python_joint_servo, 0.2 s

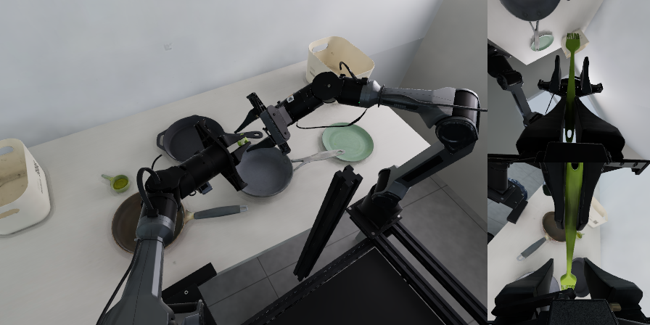R joints 32 76 -61 46 42 -105, 253 -14 289, 29 74 -60, 82 12 56, 50. L joints -28 65 -44 -87 43 -47, 213 22 340, 30 -93 -23, 83 13 55, 14. Camera -170 255 873, 50 -31 -81, -52 -85 0
right.servo_j([0.561, 1.329, -1.061, 0.808, 0.735, -1.835])
right.gripper.move(0.050)
left.servo_j([-0.497, 1.128, -0.776, -1.512, 0.743, -0.822])
left.gripper.move(0.014)

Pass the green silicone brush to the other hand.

right.servo_j([0.561, 1.329, -1.061, 0.810, 0.735, -1.835])
right.gripper.move(0.055)
left.gripper.move(0.000)
